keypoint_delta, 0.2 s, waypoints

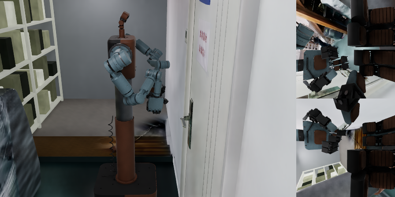R 68 783 2004, -6 7 100, 51 -86 9, 25, tips -73 -77 104, -74 -110 111, -52 -122 109, -14 -82 61, 5 -92 52. L 63 775 2089, -10 20 -98, -45 87 22, 0, tips -71 88 94, -67 100 99, -38 89 78, -12 82 61, 8 92 54. Base. Camera 1792, 0 34 94, 100 0 0

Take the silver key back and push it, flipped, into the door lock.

R501501501499502501503494501t500500500i500501500m500501500r500500500l500500500 L500500500t500500500i500500500m500500499r500500500l500500499 B500500500
